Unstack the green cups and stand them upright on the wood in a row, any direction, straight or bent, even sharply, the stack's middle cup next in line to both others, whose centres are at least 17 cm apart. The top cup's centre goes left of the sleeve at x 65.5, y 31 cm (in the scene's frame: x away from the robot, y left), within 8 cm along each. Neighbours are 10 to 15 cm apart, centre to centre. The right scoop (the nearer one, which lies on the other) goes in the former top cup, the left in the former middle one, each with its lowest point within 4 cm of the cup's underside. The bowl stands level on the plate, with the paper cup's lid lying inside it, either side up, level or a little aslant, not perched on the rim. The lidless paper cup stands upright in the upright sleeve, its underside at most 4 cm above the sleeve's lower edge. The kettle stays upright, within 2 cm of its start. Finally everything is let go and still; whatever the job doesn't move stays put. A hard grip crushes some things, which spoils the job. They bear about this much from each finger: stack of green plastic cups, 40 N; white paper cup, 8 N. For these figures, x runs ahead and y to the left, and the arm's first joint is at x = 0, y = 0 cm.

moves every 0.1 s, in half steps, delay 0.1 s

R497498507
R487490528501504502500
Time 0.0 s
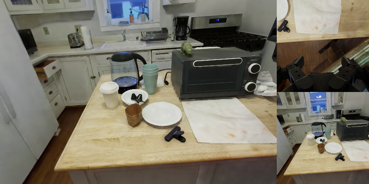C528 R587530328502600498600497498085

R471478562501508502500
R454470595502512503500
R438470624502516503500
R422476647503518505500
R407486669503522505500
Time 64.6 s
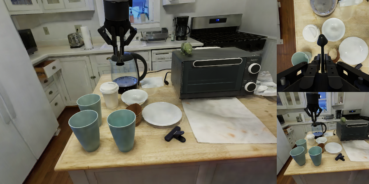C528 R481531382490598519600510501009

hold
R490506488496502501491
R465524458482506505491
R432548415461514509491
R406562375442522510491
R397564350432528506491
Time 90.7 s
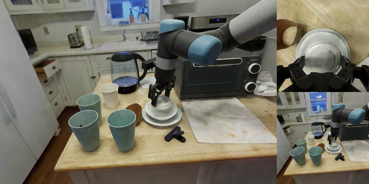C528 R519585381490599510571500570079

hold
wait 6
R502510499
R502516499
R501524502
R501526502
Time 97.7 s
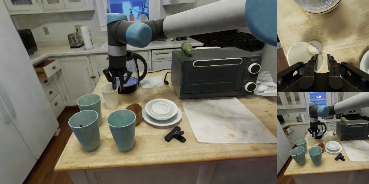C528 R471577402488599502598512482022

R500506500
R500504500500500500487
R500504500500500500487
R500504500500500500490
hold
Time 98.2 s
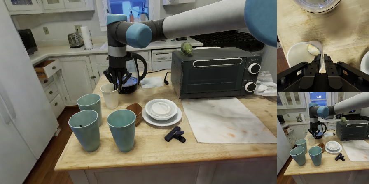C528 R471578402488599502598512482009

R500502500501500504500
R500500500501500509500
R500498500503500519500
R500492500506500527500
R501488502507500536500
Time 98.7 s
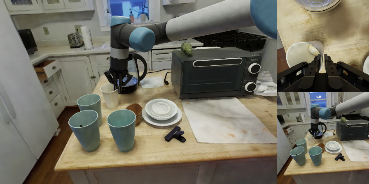C528 R471579402481598503596519482009

R501486502509500539500
R502486503508500538500
R501486502509500535500
R499486503505500526500
R501486502504500517500
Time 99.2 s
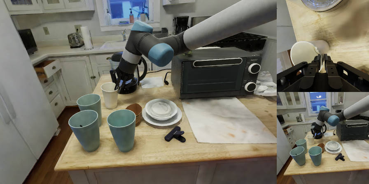C528 R471579402454589508587546484009

R502480503503500508500
R502474503
R499468503
R499468503
R499474503
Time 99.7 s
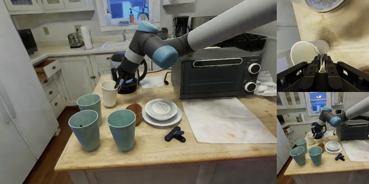C528 R471577402450586509585551484009

R499480503
R499484503
R499484503
R501490502
R501494502
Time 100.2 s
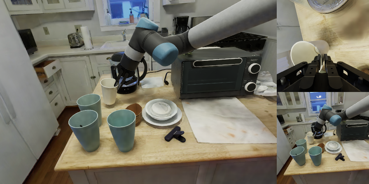C528 R471574402450586509584551485009

hold
hold
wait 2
R507494493499500498500
R513488484
R526478471498500494500
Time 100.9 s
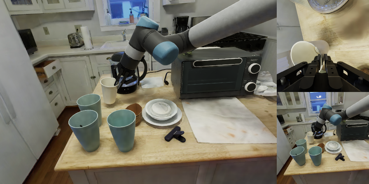C528 R472573402450586509585551484009

R535472463498500494500
R541468456497500492500
R538468456497500492500
R539470458497500492500
R538470456497500492500
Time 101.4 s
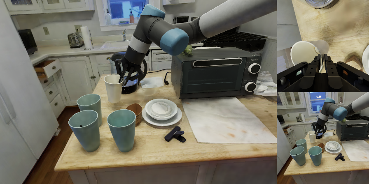C528 R479566393454588508587547484009

R540470455497500492500
R540470455497500492500
R540470455497500492500
R540470455497500492500
R538470456497500492500
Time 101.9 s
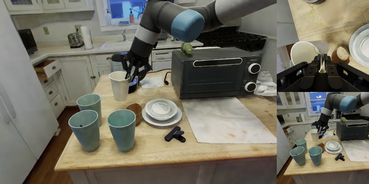C528 R488558384459591506589542482009

R540472455497500492500
R540472455496500493500
R540472455497500492500
R531476463498500494500
R524482470498500494500
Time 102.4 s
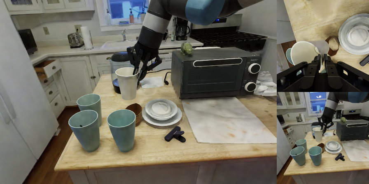C528 R497550374463593504591537481009

R513494484
R506502491
R502506496
R501506497
R501506497
R499504498
R500504500
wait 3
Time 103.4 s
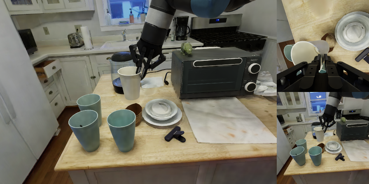C528 R499548371465594504592535481009

hold
R500510500
R500516500
R500524500
R500526500
R500528500
R501528502
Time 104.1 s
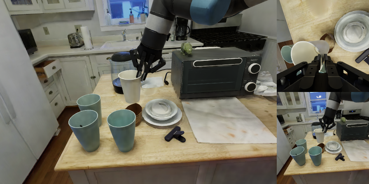C528 R499552371465594504592535481009

R501528502
R501528502
R500528500499500503500
R501528502
R501528502
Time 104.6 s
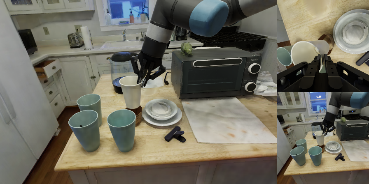C528 R500559372465594504592535481009

R501528502
R500528500
R500528500
R500528500
R500528500
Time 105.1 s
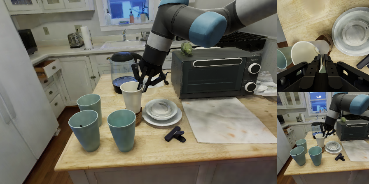C528 R500565372464593503592536481009

R500528500
R500528500
R500526500
R500522500
R500516500
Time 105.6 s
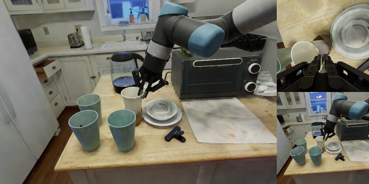C528 R500571372464593503592536481009

R500512500
R500508500
R500506500
R500502500500500500513
R500500500500500500513
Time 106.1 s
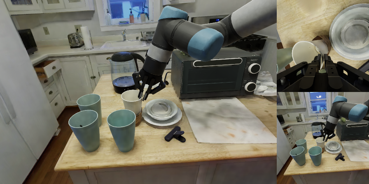C528 R500573372464593503592536481011

R500498500500500500510
hold
R503488501
R507478500
R518452498
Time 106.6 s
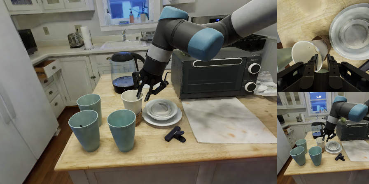C528 R500572371465594503592535481022

R526430495
R538408482501500502523
R545400473501500502523
R549396465501500502540
R548396464500498500529
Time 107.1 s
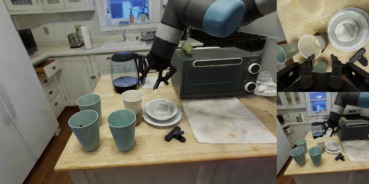C528 R508556368465593503592535481042

R545406466500498500533
R540416469500500500521
R527440480501500502518
R517458486501500502506
R508478495
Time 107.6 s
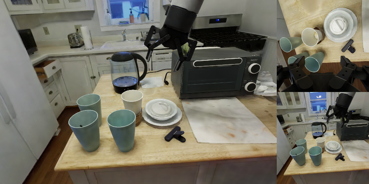C528 R516539361465594503592535481083

R503488498
R501492502
R500494500
R500494500
R500494500
R500496500
hold
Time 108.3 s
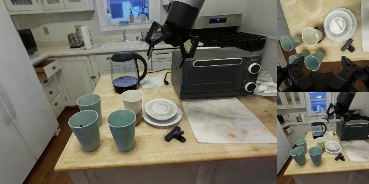C528 R517537361465593503592535481085

hold
hold
hold
hold
hold
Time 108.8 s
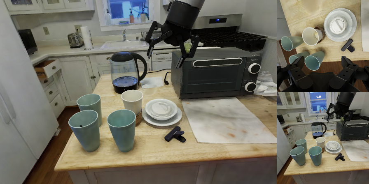C528 R517537361464593503592535481085

hold
hold
hold
hold
hold
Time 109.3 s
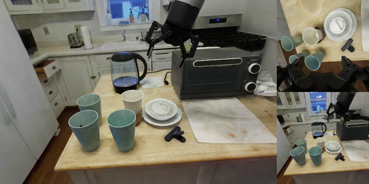C528 R517537361464593503592536481085

hold
hold
hold
hold
hold
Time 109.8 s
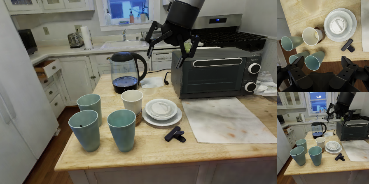C528 R517537361464593503592536481085

done
